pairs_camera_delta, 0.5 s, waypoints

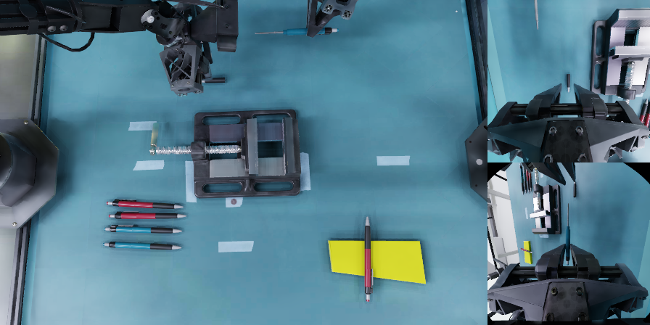R 117 -230 719, -30 64 70, 1 -74 68, 9. L -65 -173 785, 39 19 90, 1 98 -21, 26. Camera 782, -4 -22 -98

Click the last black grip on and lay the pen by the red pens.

R: position x=+0 y=+0 z=+0 rotation rx=-0.1 ry=-0.1 rz=+0.0 grip=-9 | L: position x=-3 y=+4 z=+5 rotation rx=-0.7 ry=-0.5 rz=+0.1 grip=+1
